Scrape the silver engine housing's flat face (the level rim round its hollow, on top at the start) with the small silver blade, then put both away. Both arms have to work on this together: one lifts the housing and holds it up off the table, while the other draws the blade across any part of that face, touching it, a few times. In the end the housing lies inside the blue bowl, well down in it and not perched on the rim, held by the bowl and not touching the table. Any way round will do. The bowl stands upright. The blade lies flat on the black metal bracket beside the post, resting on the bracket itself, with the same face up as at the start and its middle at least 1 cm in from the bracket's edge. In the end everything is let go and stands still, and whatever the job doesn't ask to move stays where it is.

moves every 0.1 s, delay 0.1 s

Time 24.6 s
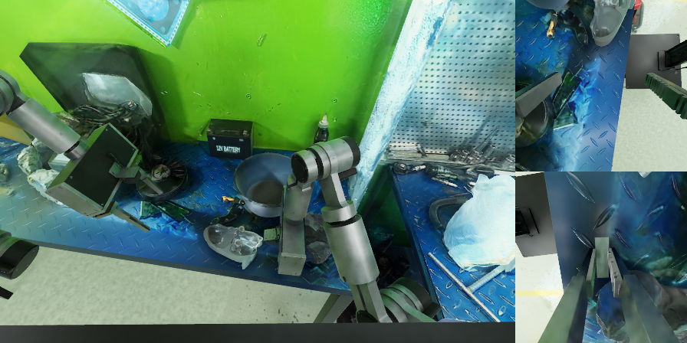C545 R519645319499600500509500600012e552612278 L445611331543590500499500400092e381594302 E500546

R500500499500500500488
R500500499499500500488
R500495500
R500491500
R500485501501500506490
R499479501502500513490
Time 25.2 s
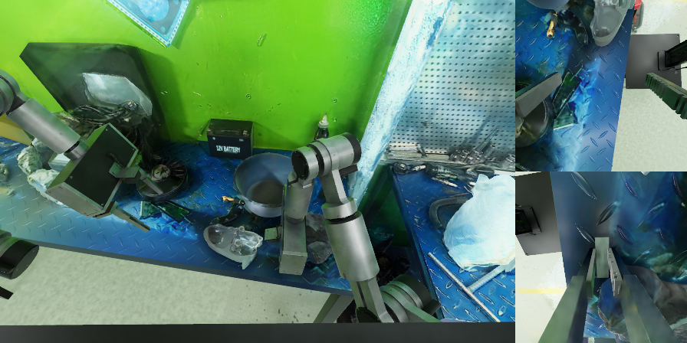C545 R519643318497600498508502600012e552611279 L445611331543590500499500400092e381594302 E500546

R499478501502501516490
R499479501502501517490
R499479502502500517490
R499478503502500517490
R499478504502501517490
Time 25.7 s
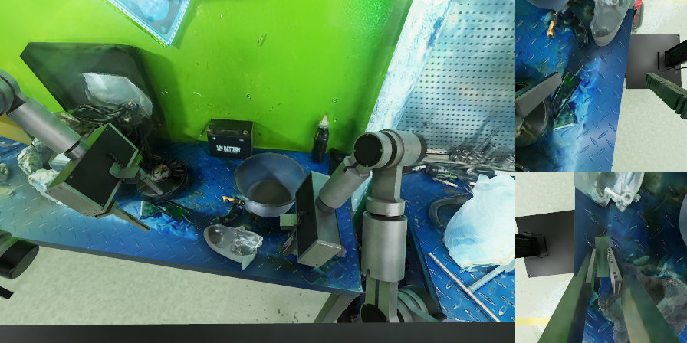C545 R518630319467594501508501600012e555613279 L445611331543590500499500400092e381594302 E500546

R498479505502501517490
R498479506502500517490
R499479508502500517490
R499480510503501518490
R498481511502501518490
